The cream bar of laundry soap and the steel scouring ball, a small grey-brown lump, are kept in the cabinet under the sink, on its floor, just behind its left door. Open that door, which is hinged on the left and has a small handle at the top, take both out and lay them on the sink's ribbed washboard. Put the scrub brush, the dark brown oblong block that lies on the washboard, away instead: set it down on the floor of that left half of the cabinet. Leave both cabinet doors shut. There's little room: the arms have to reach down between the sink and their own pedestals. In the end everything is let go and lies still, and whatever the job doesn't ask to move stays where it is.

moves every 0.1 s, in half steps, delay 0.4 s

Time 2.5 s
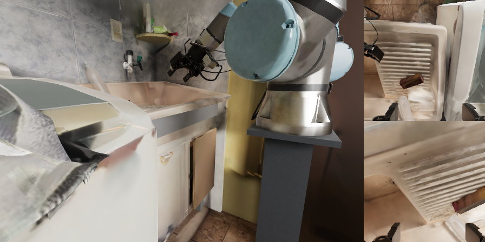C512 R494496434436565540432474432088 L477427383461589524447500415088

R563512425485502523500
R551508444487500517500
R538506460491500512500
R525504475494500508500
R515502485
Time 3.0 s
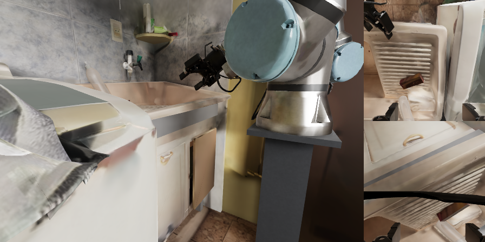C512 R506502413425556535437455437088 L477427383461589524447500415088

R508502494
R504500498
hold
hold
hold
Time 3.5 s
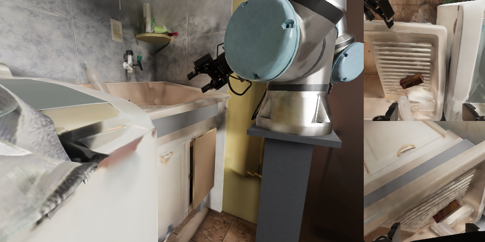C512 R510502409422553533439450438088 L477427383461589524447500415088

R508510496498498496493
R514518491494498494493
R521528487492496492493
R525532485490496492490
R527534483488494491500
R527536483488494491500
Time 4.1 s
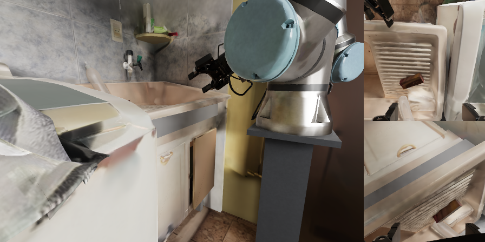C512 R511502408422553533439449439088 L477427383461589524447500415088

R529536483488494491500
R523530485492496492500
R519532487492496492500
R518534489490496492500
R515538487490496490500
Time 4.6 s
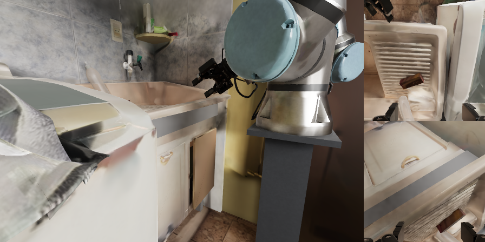C512 R515507406424558528439449440078 L477427383461589524447500415088

R516542489487494489500
R515544487487494489500
R517546487487494489500
R517546487487494489500
R514536489490496490500
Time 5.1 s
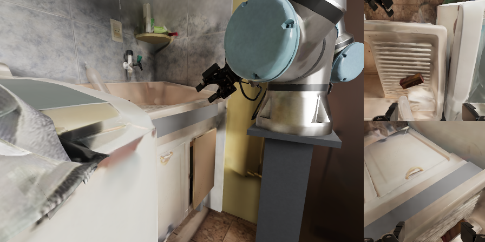C512 R518513404426563523438448441078 L477427383461589524447500415088

R510538492490496490488
R508540494490498490488
R506544494490498490488
R504546494490498490490
R504548494488498491500
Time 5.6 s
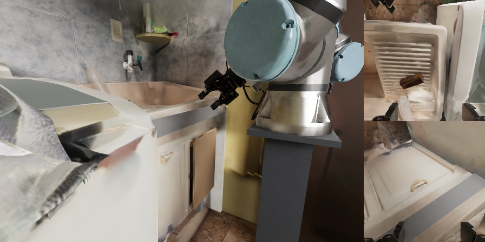C512 R520519402429568517437448442078 L477427383461589524447500415088

R504550492488498491500
R504550492487498489500
R504544494490498490500
R500542494490498490492
R496542496490500492492
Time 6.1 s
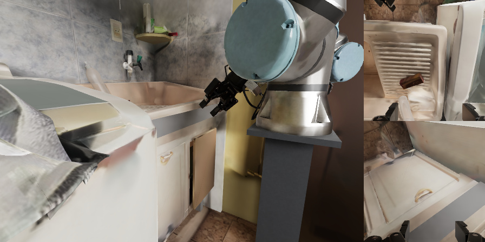C512 R521525401432573512435448445065 L477427383461589524447500415088

R492544496490500494492
R490546496490500494490
R490548498490502494500
R490548498492502494500
R488550499492502494500
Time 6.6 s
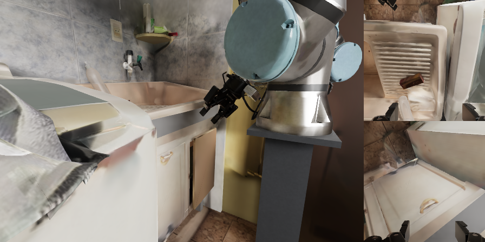C512 R522533400436577507432449447060 L477427383461589524447500415088

R490544498492502494500
R486544499492502496494
R482542499492504498494
R478542499492506500494
R476542499492508500490
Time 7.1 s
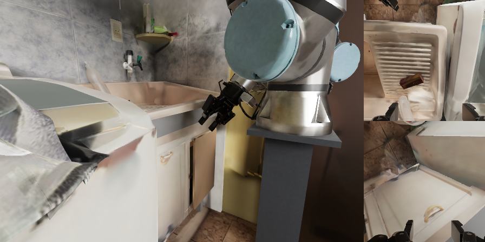C512 R521539400438579504430448450056 L477427383461589524447500415088

R474544499492508500500
R474544499492508500500
R474544499492508500500
R476540499494508502500
R474538499492510504500
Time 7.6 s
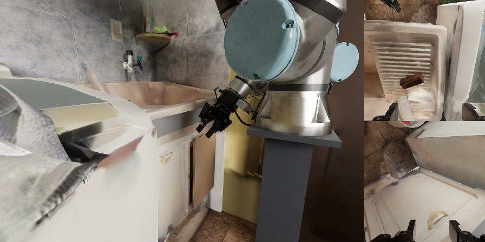C512 R518546400439579503429447454049 L477427383461589524447500415088

R472538499492512506500
R470538499492514508500
R470538499492516510500
R470538499493516512500
R470536499493516512500
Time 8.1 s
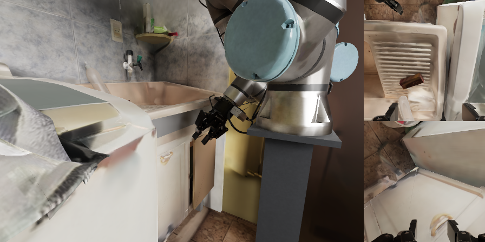C512 R515552400439579502427445459046 L477427383461589524447500415088

R468536501491516514492
R466534506489518517492
R464534508489520519492
R468530509489520519490
R467526512489520523493
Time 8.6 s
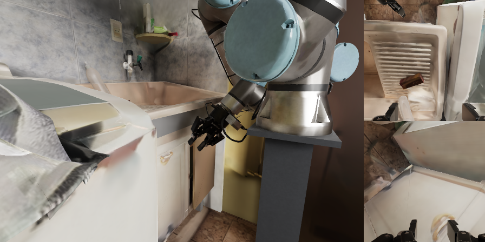C512 R510558400435576504427440467046 L477427383461589524447500415088

R465524514487522525495
R461524516485522527495
R469518513489518523500
R469516513489518523500
R469516515489520525500
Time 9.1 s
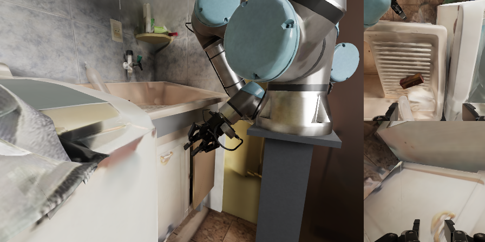C512 R505562401429570507431431478037 L477427383461589524447500415088

R467514516489520525500
R471512513491518522500
R471510511491518522500
R472510509493516522500
R472510509493516522500
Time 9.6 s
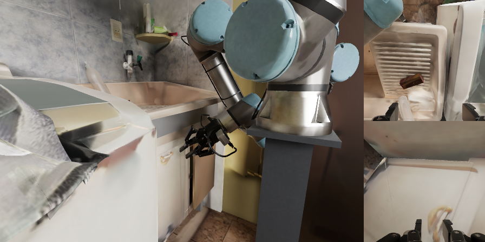C512 R500566403421560511439421491032 L477427383461589524447500415088

R474510509495516522500
R478508507497514518500
R480508505497514516500
R480506505497514516500
R480506503497512514500
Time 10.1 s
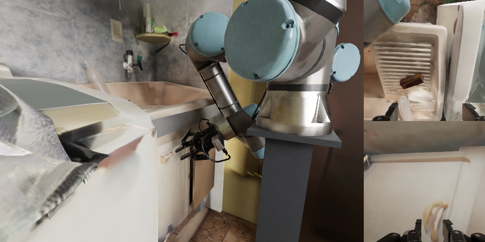C512 R496567405415551517448414499032 L477427383461589524447500415088

R482506503499512514500
R484506503499512514500
R484506503499510512500
R486506503499510512500
R488504503498508510500
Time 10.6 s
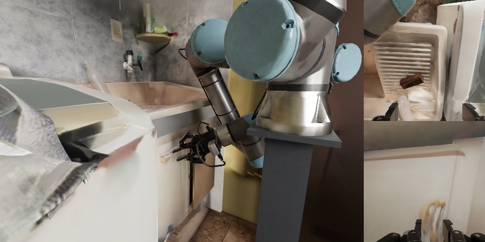C512 R493568406413544522455411504032 L477427383461589524447500415088

R488504503498508510500
R488502503498508508500
R490502500498506508500
R490502500500506508500
R490502500500506508500
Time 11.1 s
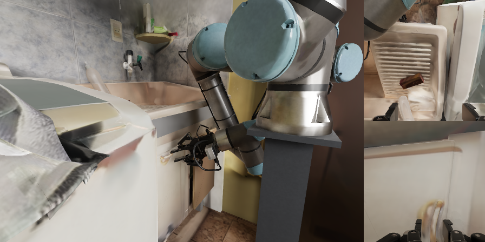C512 R491569406412539526461408506032 L477427383461589524447500415088

R490500500500506508500
R490500500500508508500
R490500500498508508500
R490502502498508508500
R490502502498506508500
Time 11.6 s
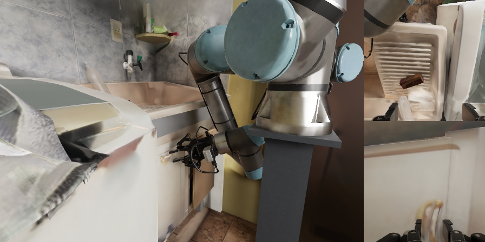C512 R490569406411535529466406508032 L477427383461589524447500415088

R490502502498506508500
R492502500500506506500
R494500500
R496500500
hold
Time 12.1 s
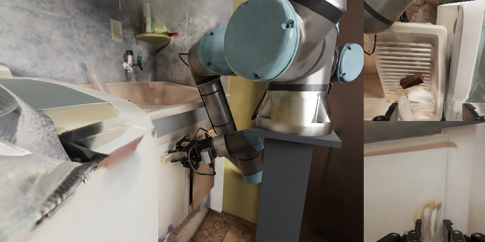C512 R489569407411531532470405510032 L477427383461589524447500415088

hold
hold
hold
hold
hold
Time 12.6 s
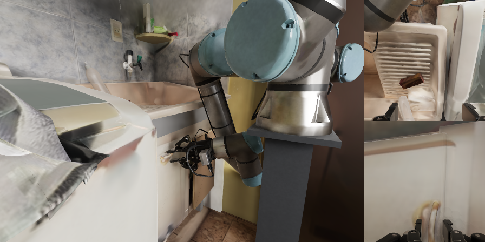C512 R488569407411530534472404510032 L477427383461589524447500415088

R498500500500498500495
R496500500500498500495
R494502500500498500495
R494500502
R492500502
R492500502
R492500502
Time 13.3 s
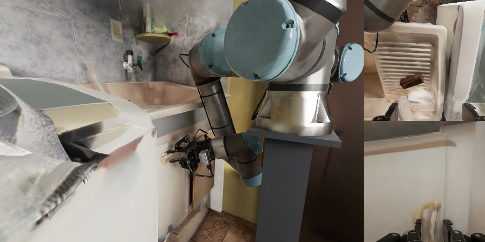C512 R488569407411530534472404510031 L477427383461589524447500415088

R492500502
R492500502
R494500502
R496498500
R498498500500500500473
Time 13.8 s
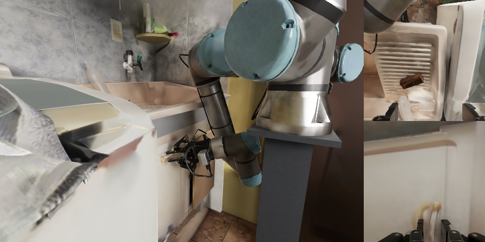C512 R487570407411530534472404510027 L477427383461589524447500415088

R498498500500500500473
R498498500500500500473
hold
R500500500500500500484
R500502500500500500486
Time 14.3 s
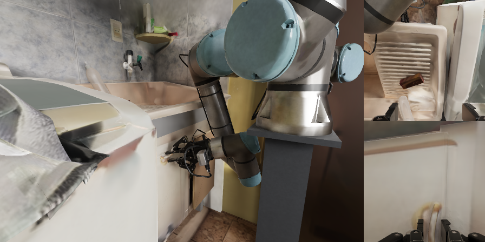C512 R486570407411530534472405510027 L477427383461589524447500415088

R500502500500500500486
R500502500500500500486
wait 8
R504502496
R508502492
R512502489
R513502485
R515502485
R515502483
R513502485
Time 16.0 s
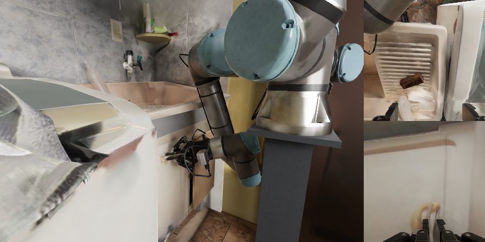C512 R486569407411529534473404510014 L477427383461589524447500415088

R513502485
R511502487
R510502490500500498488
R510502492500500498494
R510502492
